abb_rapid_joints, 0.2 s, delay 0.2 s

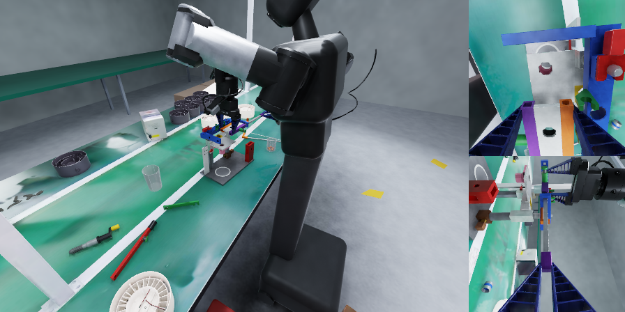R joints 16 -78 52 -108 148 62 -3, 211 -199 212, 61 79 1, -1 0 100, 14. L joints -113 49 -95 -117 -78 -70 101, 277 63 219, 0 10 -100, 98 -20 -2, 65. Camera -163 769 644, 41 -72 -56, -87 -50 0
T_ROB_R: MoveAbsJ [16.3,-78.1,51.5,-107.9,148.5,61.5,-3.0], vmax, fine, tool0;
T_ROB_R: g_MoveTo 13.9;
T_ROB_L: MoveAbsJ [-112.6,49.0,-94.9,-117.5,-77.8,-69.8,100.8], vmax, fine, tool0;
T_ROB_L: g_MoveTo 64.7;

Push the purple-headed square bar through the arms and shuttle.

T_ROB_R: MoveAbsJ [16.1,-77.3,51.7,-109.2,148.4,59.9,-3.8], vmax, fine, tool0;
T_ROB_R: g_MoveTo 0.0;
T_ROB_L: g_MoveTo 22.6;
